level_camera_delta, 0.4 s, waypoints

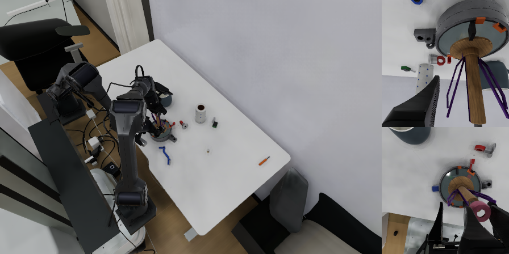R -158 913 678, 9 99 10, 78 -1 -62, 26. L -173 989 661, 42 72 56, -80 1 60, 98. Camera 1095, 0 84 55, 100 0 0

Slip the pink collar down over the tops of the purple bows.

R502504501501500500474 L500500500500500500501
